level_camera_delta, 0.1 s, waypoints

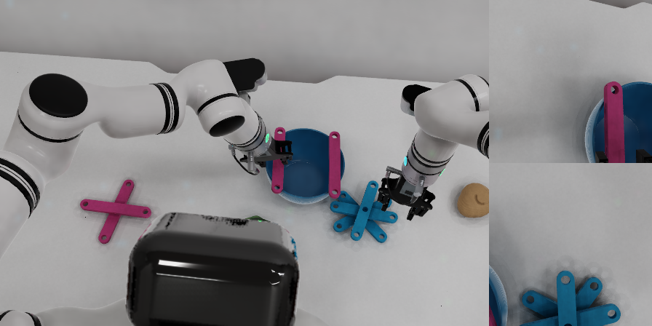R 266 962 425, 0 100 -1, 93 0 -38, 39. L 49 935 506, 25 93 25, 97 -26 0, 32. Camera 1055, 0 88 47, 100 0 0

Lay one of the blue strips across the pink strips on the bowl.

R469530523501500500499 L448504492497475505501
